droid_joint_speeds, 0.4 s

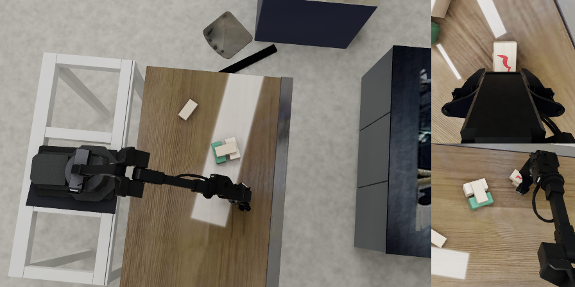R joints -5 36 -9 1 63 -58, 408 -41 31, 0 0 -100, 80 -61 0, 50. Camera 359 -109 1347, -1 16 -99, 100 6 0

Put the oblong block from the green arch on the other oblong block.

[0.18, -0.20, -0.01, -0.06, 0.25, 0.46, 0.10]
